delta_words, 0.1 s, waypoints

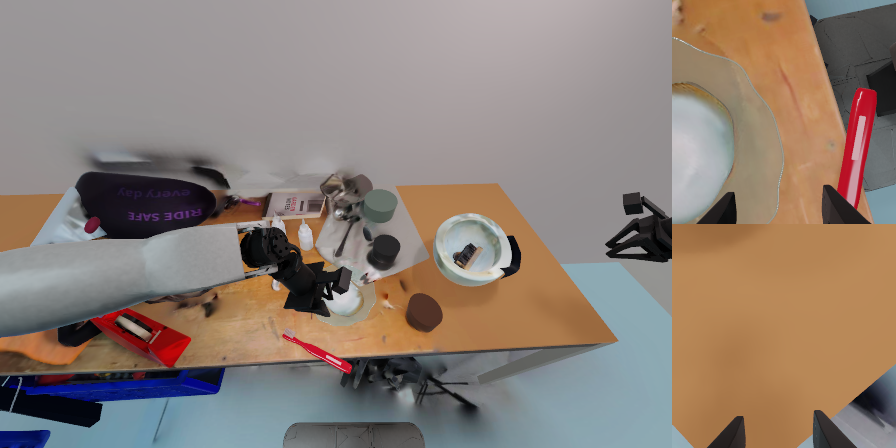R 634 445 315, -30 93 23, 62 1 79, 28. L -22 517 214, 49 86 -15, -22 -4 -97, 37. Base. Head 0 48. Camera 657, 0 75 66, 100 0 0

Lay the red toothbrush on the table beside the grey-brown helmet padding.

R right 0 tipnear 1 open 1 L left 35 down 10 near 15 tipaway 3 cw 3 tipright 2 open 1 B500500500 E500498
